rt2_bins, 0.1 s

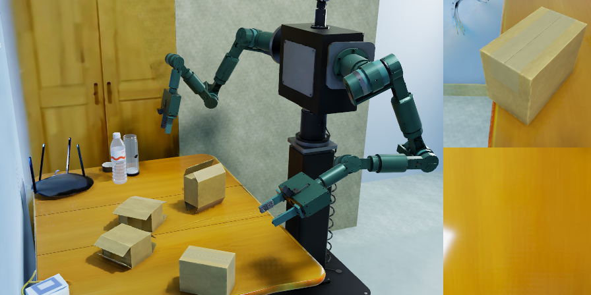R 435 -445 218, 23 2 -97, -3 -100 -3, 80. L 356 476 223, 92 2 -40, 2 -100 -1, 80. Camera 946 1674 915, -32 -88 -34, -94 34 0

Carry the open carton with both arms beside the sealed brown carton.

0 128 129 127 129 126 133 0 128 124 128 129 127 126 0
